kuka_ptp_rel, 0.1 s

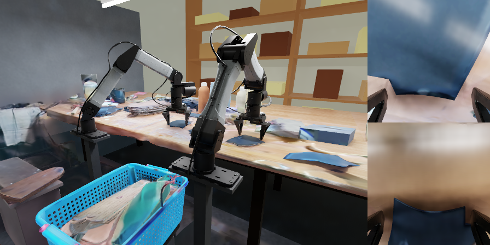R joints -3 124 89 -55 -1 2, 404 -326 16, 1 1 -100, -7 -100 -1, 98. L joints -37 129 99 -59 -1 -60, 349 49 24, 3 0 -100, 39 -92 2, 98. Camera -457 -561 316, 78 55 -28, 58 -82 -1

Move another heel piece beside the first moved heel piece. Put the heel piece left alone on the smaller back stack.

R: PTP_REL {A1 0.08, A2 0.03, A3 0.01, A4 -0.02, A5 0.00, A6 0.08}
R: GRIP(98.2)
L: PTP_REL {A1 0.12, A2 0.10, A3 -0.03, A4 0.06, A5 0.24, A6 0.11}
L: GRIP(98.2)
